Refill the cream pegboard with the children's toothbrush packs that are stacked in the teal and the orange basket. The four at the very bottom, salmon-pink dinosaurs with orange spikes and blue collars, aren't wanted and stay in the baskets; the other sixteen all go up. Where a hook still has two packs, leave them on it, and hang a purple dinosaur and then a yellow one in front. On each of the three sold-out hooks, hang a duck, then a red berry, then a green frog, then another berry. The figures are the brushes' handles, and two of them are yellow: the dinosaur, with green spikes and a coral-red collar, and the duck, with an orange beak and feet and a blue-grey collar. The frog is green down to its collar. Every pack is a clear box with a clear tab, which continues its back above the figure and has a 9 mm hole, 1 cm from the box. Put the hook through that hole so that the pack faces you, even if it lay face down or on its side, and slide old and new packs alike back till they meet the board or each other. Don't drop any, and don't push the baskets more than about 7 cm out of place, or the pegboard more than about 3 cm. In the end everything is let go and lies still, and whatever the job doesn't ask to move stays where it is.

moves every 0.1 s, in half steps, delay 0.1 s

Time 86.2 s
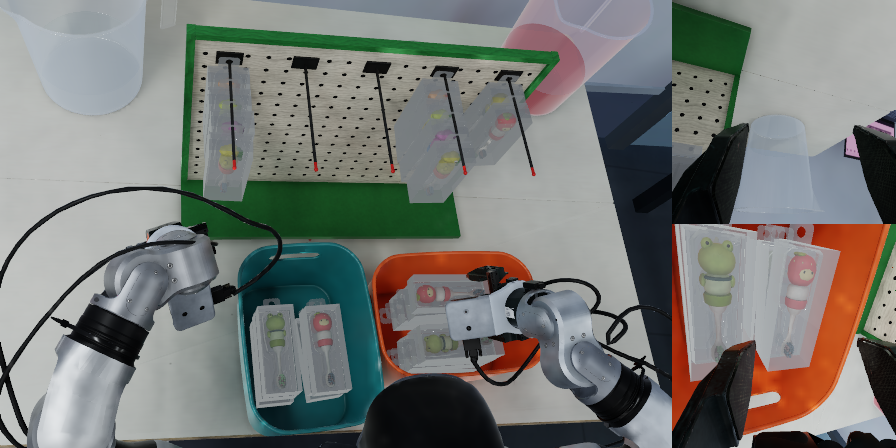C563 R592698317486593533475464590060e629661270 L490694327479589541410499457061e478659269

R483524444446522520500
R492514471473512510500
R499508488490502501500
R499506494494500500500
R499506494
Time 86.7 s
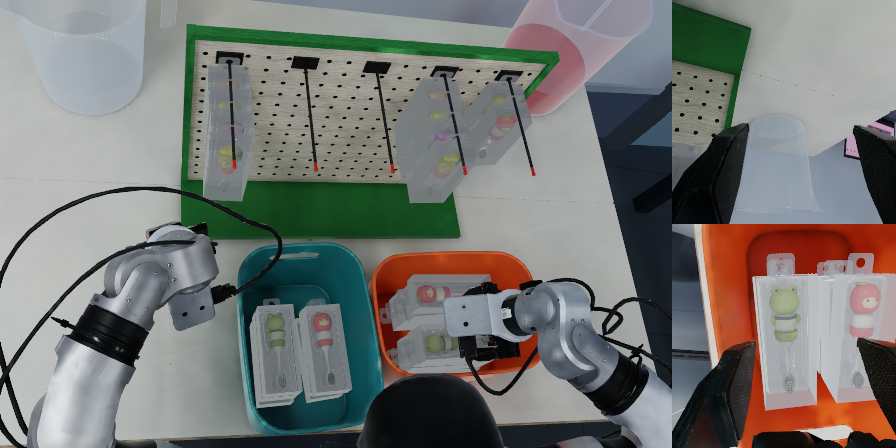C563 R589701309479597510489488599060e628661273 L490694327479589541410499457061e478659269

R499506494
R500506496
R500504496
hold
hold
